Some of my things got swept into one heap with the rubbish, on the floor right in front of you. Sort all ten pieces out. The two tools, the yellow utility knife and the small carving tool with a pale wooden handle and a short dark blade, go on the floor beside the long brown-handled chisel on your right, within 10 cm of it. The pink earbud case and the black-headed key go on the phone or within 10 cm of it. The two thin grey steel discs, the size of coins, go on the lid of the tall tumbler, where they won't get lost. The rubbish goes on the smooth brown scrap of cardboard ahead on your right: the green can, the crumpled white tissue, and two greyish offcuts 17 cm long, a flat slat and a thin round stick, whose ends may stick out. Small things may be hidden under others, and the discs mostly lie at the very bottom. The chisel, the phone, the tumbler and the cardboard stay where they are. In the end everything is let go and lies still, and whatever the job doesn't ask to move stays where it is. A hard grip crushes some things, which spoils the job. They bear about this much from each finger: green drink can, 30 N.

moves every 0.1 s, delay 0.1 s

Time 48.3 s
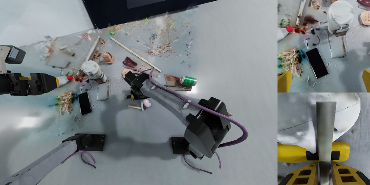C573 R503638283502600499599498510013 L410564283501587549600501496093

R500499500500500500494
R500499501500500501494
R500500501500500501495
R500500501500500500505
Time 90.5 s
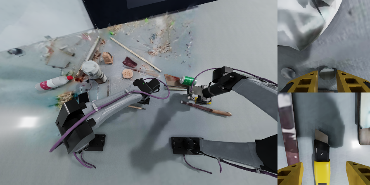C573 R597632283499600498524502597064 L502637278499600500598501479021

R460455495498498501519 L468432516504497499500
R452473490495498501510 L461437519504497499500
R464481490495501501500 L469448515504498499500
R467482496498502500500 L470451515504499498500
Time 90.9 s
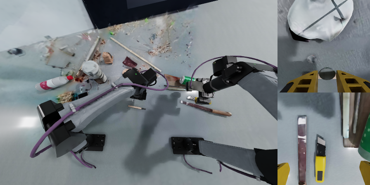C573 R586621285499600498518502598093 L495625283498600501598502482021

R465484500500502500500 L469452515505499498500
R458486502501501500500 L464449519506499497500
R465488501 L470451517506499497500
R466489502501502500500 L470450517506499497500
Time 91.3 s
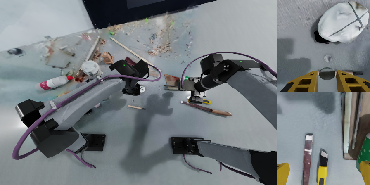C573 R575619286499600497515503599093 L486619288498600502599503484021

R464490503500502500500 L470451516506499497500
R458491505500501500500 L465449517506499497500
R465494503 L469453513506499498500
R467498502498501500500 L469451513507499498500
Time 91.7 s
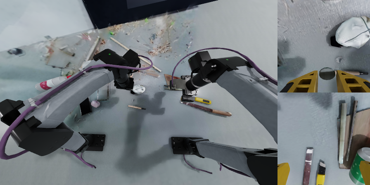C573 R563617288499600500512500599093 L478612295498600505599502486021

R465498502497502500500 L468451513506500498500
R458497504498501500500 L464449515507499497500
R465497502 L468453513506499497500
R466498501498501500500 L467454510507499497500
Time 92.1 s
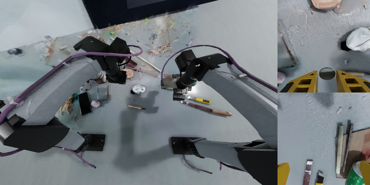C573 R551617290499600500509500600093 L469606301499600508599502488021

R465497502498501500500 L468452510508500497500
R458497504498500500500 L464450513510499497500
R464498501 L469452510510499496500
R466499500498501499500 L468454510511499497500
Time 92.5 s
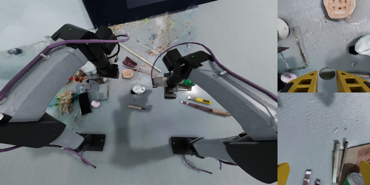C573 R539617292499600500506500600093 L460600307500599511599501490021

R465498500497501499500 L467455510511500497500
R459498503498500499500 L462453515512499497500
R466499500 L468456511511499497500
R467500499497500499500 L468460511510500497500
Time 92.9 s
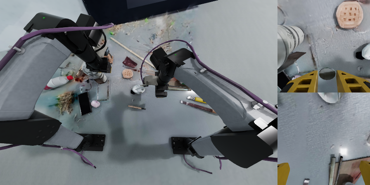C573 R527617295499600501503499600093 L450594313501598518600501492021

R467499500497501498500 L468465511509501498500
R460499503498500498500 L463466515510500498500
R467500498497500498500 L469471513508500497500
R468503496497500498500 L471480513506501498500
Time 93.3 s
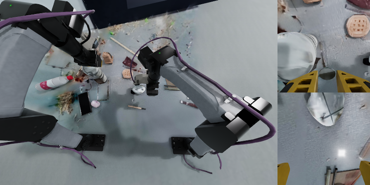C573 R515617297498600501500499600093 L439589318500597524600501494021

R470504497497501498500 L474486514504502498500
R468505500497501498500 L473492516503502498500
R469506497497500497500 L474496515502501498500
R479512494497500497500 L485499508500502497500
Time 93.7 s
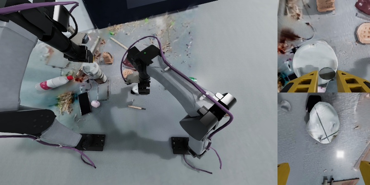C573 R504618299498600502498498600093 L429587323498596527600503495021

R490515492496501497500 L495498504500502496500
R497516493497502497500 L501497502500502496500
R497517495497502497500 L502496501500502496500
R496519496497502497500 L501496501500501496500
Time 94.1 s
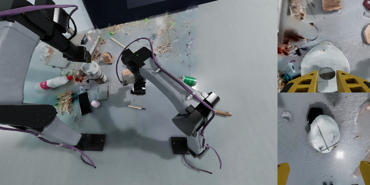C573 R500620299499600501497499600093 L426590325497597525600504494021

R495519497498501498500 L501496501500500496500
R493518497 L500495501501500495500
R493517498 L500495501501500495500
R492516498 L500495500501500496500
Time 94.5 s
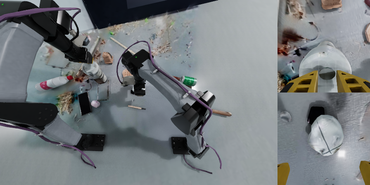C573 R500623298500600499497501600093 L426592325497597523600504493021

R493515498 L501495500500500496500
R494513498 L502495500500500496500
R495511498 L501494500501500496500
R496510498 L502491500502500496500
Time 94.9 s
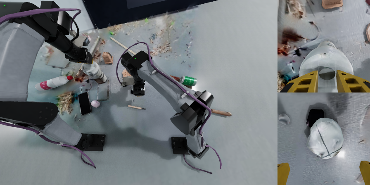C573 R499624298500600499497501600093 L425593325497598522600504493021

R496510497 L502489500502500496500
R496510498 L501490499502500496500
R496510498 L501490499502500496500
R496510498 L502490499502500496500
R496510498 L501490499502500495500
R496509498 L501490499502500495500
R496509498 L502490499502500496500
R496509498 L502490499502499496500
R496509498 L502490499502499496500
R496509498 L502490499502499496500
R496509498 L502490499502499496500
R496509498 L502490499502499496500
R496508498 L502490499502499496500
R498505498 L501490499502499497500
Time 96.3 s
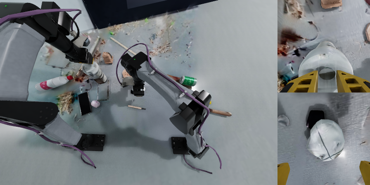C573 R498626298500600499498501600093 L426593325499598522600503492021

R499503499 L500491500502500498500
R499502500 L500491500
L500492499
L500493499
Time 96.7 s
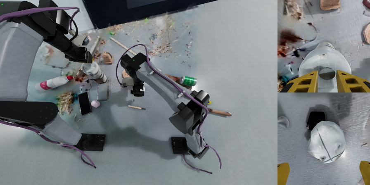C573 R498627298501600499498501600093 L426592326500597523600502493021

L500495498
L500495498
L500495498
L500495498
L500495498
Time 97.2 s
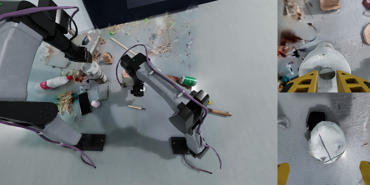C573 R498627298501600498498502600093 L426592326500597523600502493021

L500495498
L499495498
L499495499
L500495499
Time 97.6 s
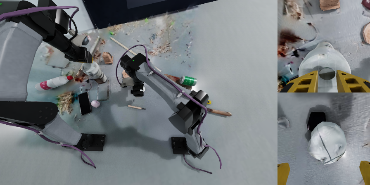C573 R498627298501600498498502600093 L426592326501597523600501493021

L500495499
L500495500
L500495500
R500509501500499500500 L501497501502500500514
R501519502500498500500 L502500502502501501509
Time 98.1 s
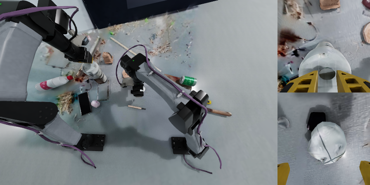C573 R498627298501600498498502600093 L426592326501597522600501493023

R502527502500496500500 L502500502
R502528501500495500500
R501524503501495501500
R500515504501495501500
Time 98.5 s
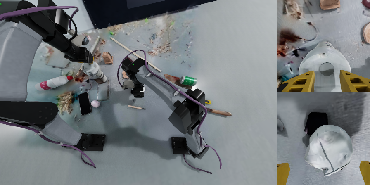C573 R498634297501600498497502600093 L426592326501597522600501493030

R500513504501496501500
R501512503501497500500
R503514501 L500497502
R504515500 L500496503
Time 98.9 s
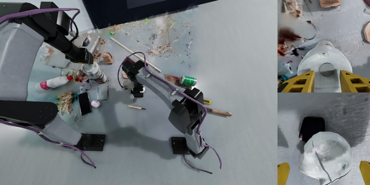C573 R497637298500600499496501600093 L426594325501598521600501493030

R503512500 L499495502
R503512500 L500495501
R503512499 L500495501
R504511499 L500496501
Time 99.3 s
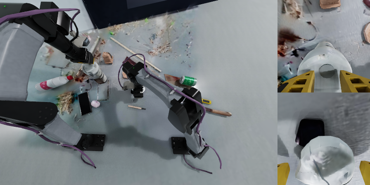C573 R497640299500600500496500600093 L426594326501598522600501493030

R504509499499497499500 L499496501
R504507499499497499500 L499496501
R504506499499497499500 L500496501
R505506498498498499500 L500496501
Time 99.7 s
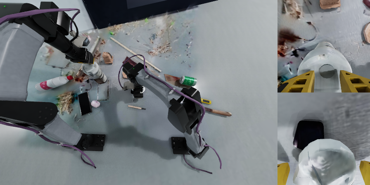C573 R497641299500600500495500600093 L426594326501598522600501493030

R505506498498498499500 L500496500
R505505498498498499500 L499496500
R505505498 L499496500
R505505498 L500495501
R505505498 L500495501
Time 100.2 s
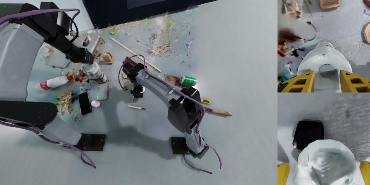C573 R497641299500600500495500600093 L426594325501598522600501493030

R505505498 L499495501
R505505498 L499495501
R505504499 L500495501
R503503499 L499495501
R502501500 L499495501
L499495501
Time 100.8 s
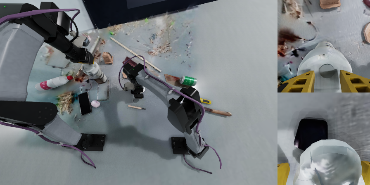C573 R498642298501600499494501600093 L426594325501598522600501493030

L499495501
L499495501
L500495501
L500496501
L500496501
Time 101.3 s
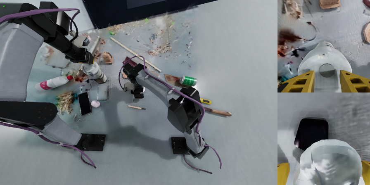C573 R498642298501600498493502600093 L426593325501598522600501492030

L501497501
L501498501
L501498501
L501498501
L501498501
R500500500500500500495 L501498501
R500500500500500500495 L501498501
R500500500500500500493
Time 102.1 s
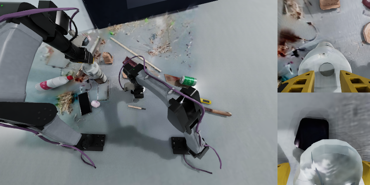C573 R498642298501600498493502600090 L426593325501597523600501492030

R500500500500500500493
R500500500500500500493
R500500500500500500493
R500500500500500500493
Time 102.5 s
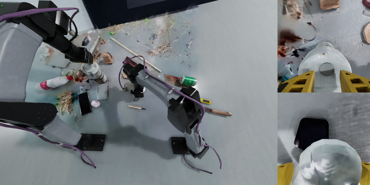C573 R498642298501600498493502600080 L426593325501597523600501492030

R500500500500500500493
R500500500500500500493
R500500500500500500493
R500500500500500500493
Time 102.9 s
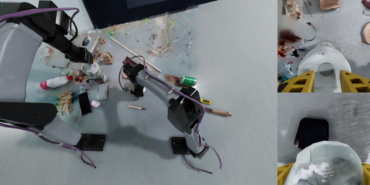C573 R498642298501600498493502600070 L426593325501597523600501492030

R500500500500500500493
R500500500500500500493
R500500500500500500493
R500500500500500500493
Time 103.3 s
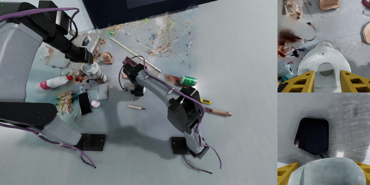C573 R498642298501600498493502600062 L426593325501597523600501492030

R500500500500500500493
R500500500500500500493
R500500500500500500493
R500500500500500500493
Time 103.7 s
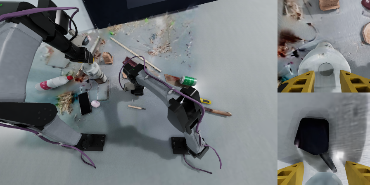C573 R498642298501600498493502600051 L426592326501597523600501492030

R500500500500500500493
R500500500500500500493
R500500500500500500493
R500500500500500500493
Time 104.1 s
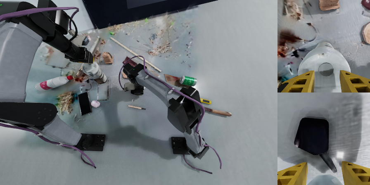C573 R498642298501600498493502600041 L426592326501597523600501492030

R500500500500500500493
R500500500500500500493
R500500500500500500493
R500500500500500500493
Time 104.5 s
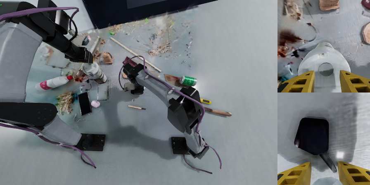C573 R498642298501600498493502600031 L426592326501597523600501492030

R500500500500500500493
R500500500500500500493
R500500500500500500493
R500500500500500500495
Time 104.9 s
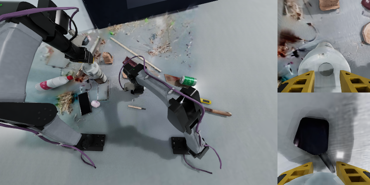C573 R498642298501600498493502600027 L426592326501597523600501492030

R500500500500500500506
hold
hold
hold
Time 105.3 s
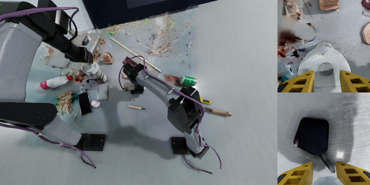C573 R498642298501600498493502600027 L426592326501597523600501492030

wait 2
R500487500 L500485500504500499500
R500474500 L501470500508500499500
R501459500 L512467491507500499500
R501447500 L523470480505500499500
R503442498500501500500 L532479471
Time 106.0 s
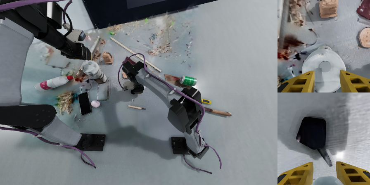C573 R497637299500600499493501600027 L428585326501595532600502491030

R505455495 L523493474497498499500
R516460496499502499500 L520508473492497499506
R526462497499504498500 L521519471489497500506
R532454501500505500500 L526523466488498501500
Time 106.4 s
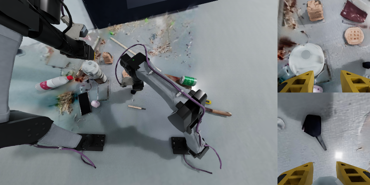C573 R498627300500600499494501600027 L438578320504593536599501488033

R524454502502504502500 L521516472490499501500
R527454504504503503500 L520516473491498501500
R531456505504502503500 L518519474490497501500
R539461506503503502500 L521526469488498502500
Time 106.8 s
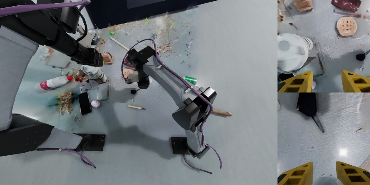C573 R507623302501600497499503600027 L447582314504595530599501484035

R533469503 L518522475489498502500
R535476502501502500500 L517525475489498503500
R535479502501501500500 L516527475489498503500
R540478504501501500500 L518534471487498504500
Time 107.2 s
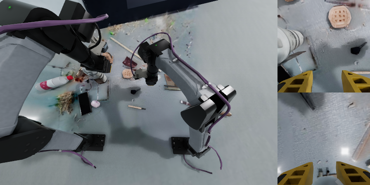C573 R518621306501600496504503600027 L455586308504597523598501481035

R532476505503501501500 L515528476489498503500
R533475506504502502500 L515527478492498502500
R533476505505502502500 L516530479493498502500
R537477508505502502500 L520535476493498502500
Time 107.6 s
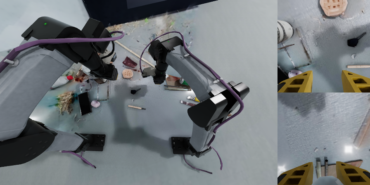C573 R530621308502600493508507599027 L461593301501599515598502479035

R529476509506501502500 L518526482495498501500
R530477512507501502500 L517524483496498500500
R531479511507501502500 L518525483496498500500
R536479512507502502500 L521532478494499501500
